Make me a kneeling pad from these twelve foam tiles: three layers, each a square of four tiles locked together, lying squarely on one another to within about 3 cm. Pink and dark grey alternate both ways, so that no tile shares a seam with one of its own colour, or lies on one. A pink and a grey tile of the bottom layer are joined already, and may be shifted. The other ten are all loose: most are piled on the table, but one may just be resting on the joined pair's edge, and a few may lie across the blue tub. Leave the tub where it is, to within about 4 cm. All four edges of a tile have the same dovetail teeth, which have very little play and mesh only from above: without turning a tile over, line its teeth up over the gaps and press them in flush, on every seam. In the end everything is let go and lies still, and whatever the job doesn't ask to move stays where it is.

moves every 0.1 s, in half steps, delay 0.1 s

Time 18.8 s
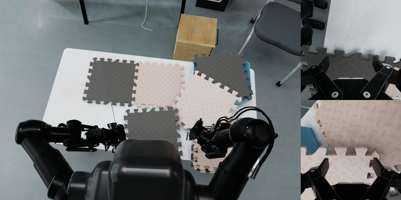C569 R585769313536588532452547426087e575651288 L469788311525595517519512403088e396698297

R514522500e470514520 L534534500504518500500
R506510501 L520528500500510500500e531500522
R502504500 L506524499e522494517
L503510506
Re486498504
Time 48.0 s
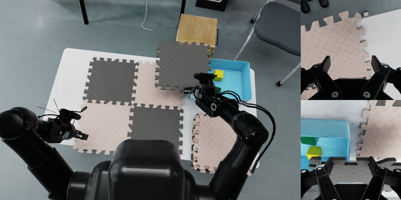C569 R560762370502587550400500504073e583669294 L415773314506599516594500466084e410647292

R384498459
R392498457500500502490e431476514
R417504464e431476512
R438508473500500498490
R464528484
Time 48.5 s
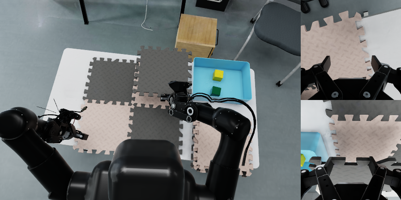C569 R534763360503587549400499507073e568666298 L415773314506599516594500466084e410647292

R477546493
R492576497e459534515
R498594498e456548515
R502592500
R498586498
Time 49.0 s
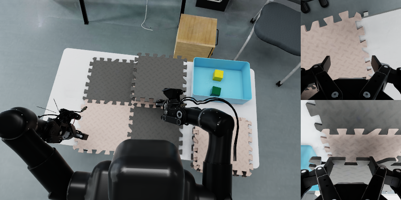C569 R530779359503587549400500507073e559674302 L415773314506599516594500466084e410647292

R498570500
R498560498
R500540502
R500528500
R498512504
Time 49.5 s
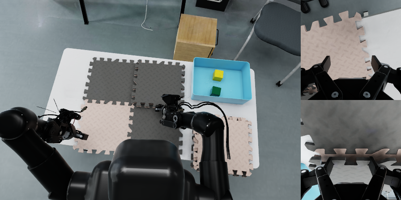C569 R530794358503587549400500507073e556687303 L415773314506599516594500466084e410647292

R498504502
hold
hold
R499506508502500500505
R501512512
R501518506
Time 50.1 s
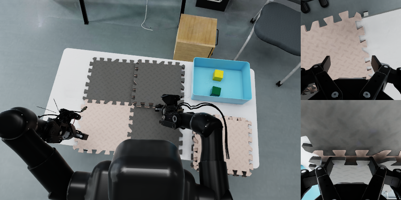C569 R530796360503587549400500507073e555689303 L415773314506599516594500466084e410647292

R500520502
R498512500
R500504500
R500500500500500500514e510506499
R500500500500500500513e512506499
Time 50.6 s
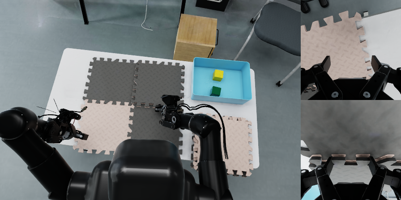C569 R530799360503587550400500507075e555692303 L415773314506599516594500466084e410647292

R502502500498502502509
hold
hold
hold
hold
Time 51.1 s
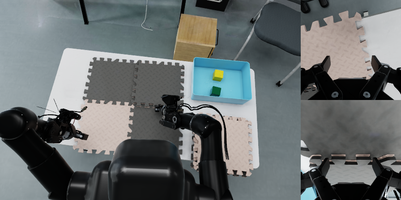C569 R530799360503587549400500507085e556693303 L415773314506599516594500466084e410647292

hold
hold
hold
R502484496
R503468494
R519458476498500500500
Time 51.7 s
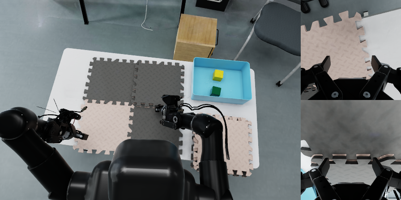C569 R530797359503587549400500507085e558691302 L415773314506599516594500466084e410647292

R537458455
R556458431494502501500
R569458417492502501500
R578464408492502501500
R579470404492502501500e545436474
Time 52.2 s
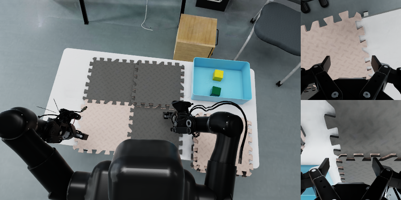C569 R543787344503589545400500507085e570676300 L415773314506599516594500466084e410647292

R579480400492502501500e537444473
R581486402494502499500
R580494398492504499500
R578498398490504501500
R578500398490504501500
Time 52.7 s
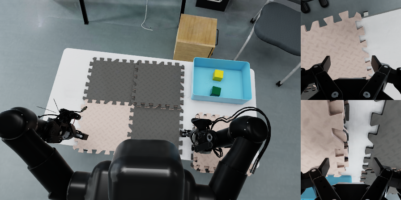C569 R563783318503592539400500509085e583666293 L415773314506599516594500466084e410647292

R580500398490504501500
R578500398492504501500
R580500398492506501500
R575500400490506501500e566492430
R573500407492506501500e563492424
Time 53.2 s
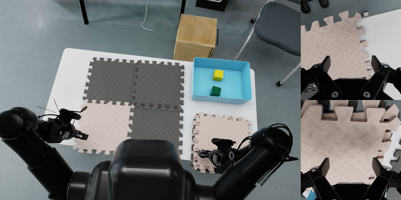C569 R583784292503595531400500509085e596663282 L415773314506599516594500466084e410647292

R563502420494506501500
R556504431494504501500
R544506448e529500452
R537508457498504500500e529504452
R521514475
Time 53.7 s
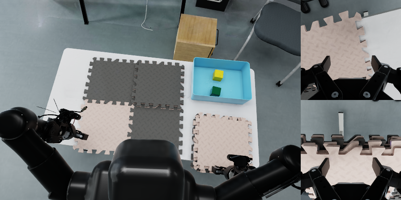C569 R598785273503596526401500511085e607662268 L415773314506599516594500466084e410647292

R509518491
R502512496
R502504498e507502487
Re505498487
hold
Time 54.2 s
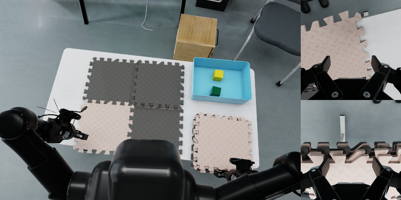C569 R600788271503597526401500512085e610665264 L415773314506599516594500466084e410647292

hold
hold
R498506502
R498514502
R500516498
R502514496
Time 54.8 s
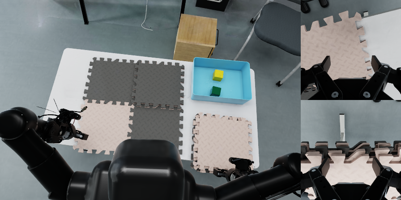C569 R599789272503596526401500512085e610666263 L415773314506599516594500466084e410647292

R500508496e510508481
R500504498e510504479
R500502500500502500475
R500502498498500498475
R500500498498500500485
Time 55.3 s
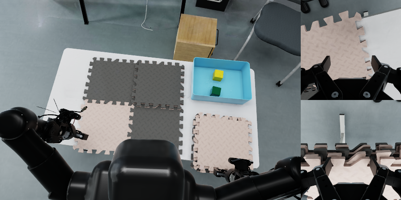C569 R599791272503596526401500512075e612668261 L415773314506599516594500466084e410647292

R500500498500500500489e503500492
R502500498500500500489
R500500498498500500489
hold
hold
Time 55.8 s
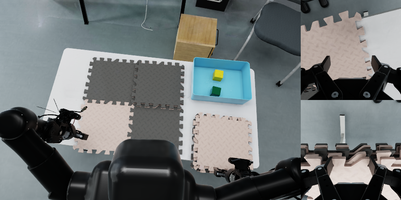C569 R600791271503597526401500512073e612667261 L415773314506599516594500466084e410647292

hold
hold
R500484500
R500468502
R494448521502486500490
R492436535504474500490
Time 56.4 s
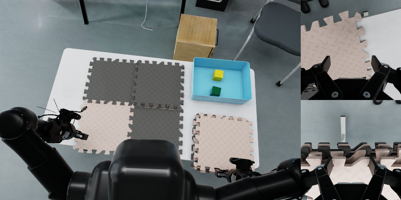C569 R600786271503597524401500511073e610662260 L415773314506599516594500466084e410647292

R490428550504464500490
R489428556502456500490
R485446560502452498490
R483464562503452496490
R473478562502452498490
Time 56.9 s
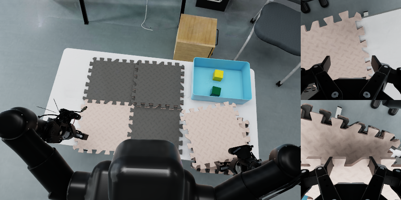C569 R595771282493597524403499475073e596647268 L415773314506599516594500466084e410647292

R467486560502452500490
R459492561502450500490
R455498558500450498490e461502543
R447500559500452500490e457506545
R442500557500452500490
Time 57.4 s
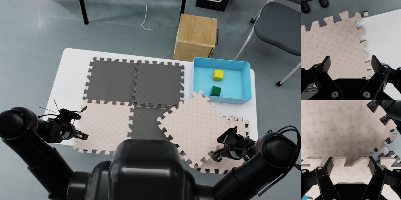C569 R585769297483597520423500436073e587645276 L415773314506599516594500466084e410647292

R435512560500450500490
R429522561500450500490
R422540558500450500490
R418554558500450500490
R416560552500454500490
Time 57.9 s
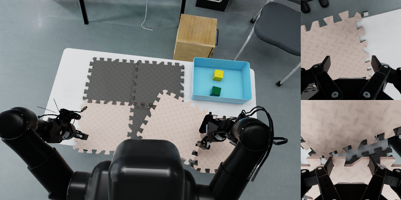C569 R567775313477597511459500409073e576652289 L415773314506599516594500466084e410647292

R417560548500458500490
R428556539500464500490
R438552534500470500490
R458550521498480500490
R471548513500488500490
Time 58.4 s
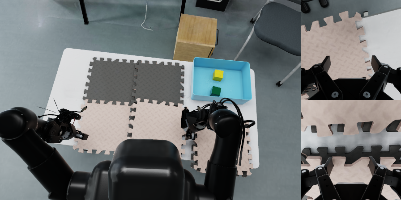C569 R550789324475597503489500401073e565668299 L415773314506599516594500466084e410647292

R486538504500494500490e511538507
R492528501e519528504
R497512504
hold
hold
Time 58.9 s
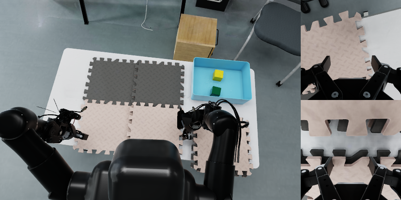C569 R547796325475597501493500400073e565675301 L415773314506599516594500466084e410647292

hold
R498492502500500498490
R500484502499500494490
R498490500
R496502498
R498504496e512504499
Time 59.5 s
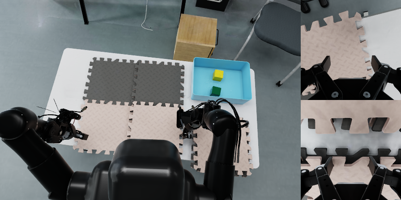C569 R548794326478597502493500400073e564673301 L415773314506599516594500466084e410647292

Re512502499
hold
hold
hold
R498502498500500500505
R498506496
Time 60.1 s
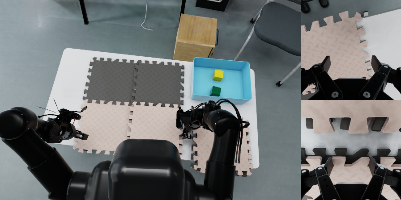C569 R547795325478597501493500400073e565674301 L415773314506599516594500466084e410647292

R498506496
R498504496
R496504498
R492506499e510506499
R498506498e514508498
